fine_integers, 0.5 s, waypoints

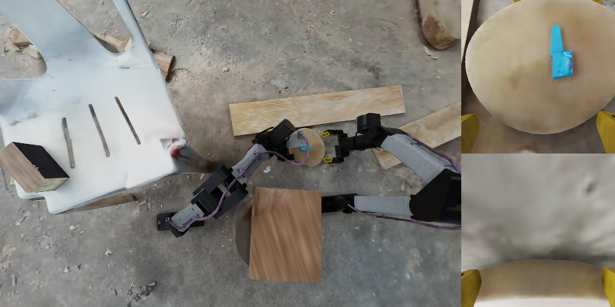R 254 -327 23, 1 43 -90, -100 4 1, 93. L 283 -162 40, -2 -76 -65, -100 0 3, 94. Camera 192 152 778, 10 -6 -99, -9 -99 5
25406,-32704,2311,-19352,20144,4457,9329,28327,-16220,3982,17108,-16839,7595,9398

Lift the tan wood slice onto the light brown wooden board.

25513,-32477,2007,-19257,20146,4574,9416,27761,-15577,1140,17139,-17549,7136,9431
